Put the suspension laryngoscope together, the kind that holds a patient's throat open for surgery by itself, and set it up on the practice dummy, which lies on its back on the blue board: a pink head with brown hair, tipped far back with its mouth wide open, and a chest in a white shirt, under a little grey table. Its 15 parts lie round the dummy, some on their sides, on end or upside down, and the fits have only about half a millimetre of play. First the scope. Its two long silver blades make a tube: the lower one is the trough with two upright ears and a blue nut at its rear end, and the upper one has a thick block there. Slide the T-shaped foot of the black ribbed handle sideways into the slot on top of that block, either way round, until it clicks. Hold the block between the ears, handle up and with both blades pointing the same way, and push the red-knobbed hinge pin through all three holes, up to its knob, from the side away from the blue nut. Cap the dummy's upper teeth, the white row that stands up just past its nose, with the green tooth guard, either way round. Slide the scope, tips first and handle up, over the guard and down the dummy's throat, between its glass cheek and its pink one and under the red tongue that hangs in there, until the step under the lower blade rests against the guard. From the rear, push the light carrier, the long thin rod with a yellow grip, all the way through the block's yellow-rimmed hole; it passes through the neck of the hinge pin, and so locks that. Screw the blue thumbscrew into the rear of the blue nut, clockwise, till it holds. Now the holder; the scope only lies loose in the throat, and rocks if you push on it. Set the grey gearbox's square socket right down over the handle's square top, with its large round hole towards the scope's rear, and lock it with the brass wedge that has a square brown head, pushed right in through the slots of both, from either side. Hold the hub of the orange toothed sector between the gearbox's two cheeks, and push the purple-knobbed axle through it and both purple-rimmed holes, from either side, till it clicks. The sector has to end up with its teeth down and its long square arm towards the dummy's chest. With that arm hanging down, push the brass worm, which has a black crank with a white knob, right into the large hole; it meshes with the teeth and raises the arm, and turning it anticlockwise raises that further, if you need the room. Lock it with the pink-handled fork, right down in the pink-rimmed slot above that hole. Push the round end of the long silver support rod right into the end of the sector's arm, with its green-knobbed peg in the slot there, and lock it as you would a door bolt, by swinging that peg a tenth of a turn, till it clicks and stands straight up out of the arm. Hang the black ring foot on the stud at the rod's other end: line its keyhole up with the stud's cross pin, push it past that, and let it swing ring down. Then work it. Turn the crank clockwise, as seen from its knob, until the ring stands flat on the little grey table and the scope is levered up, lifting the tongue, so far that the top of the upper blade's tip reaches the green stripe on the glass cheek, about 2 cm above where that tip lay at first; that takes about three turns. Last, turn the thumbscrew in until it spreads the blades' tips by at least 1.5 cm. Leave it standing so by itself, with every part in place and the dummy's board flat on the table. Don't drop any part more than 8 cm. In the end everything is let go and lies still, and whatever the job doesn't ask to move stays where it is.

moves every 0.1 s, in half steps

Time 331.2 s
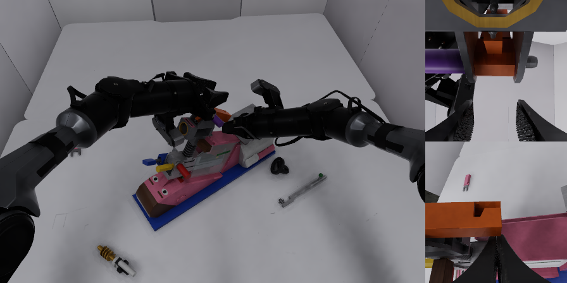C551 R506627366420549535560567544000 L503601368576537553442501582035

R515498485
R513498491
R510498495
R508498497
R506498496
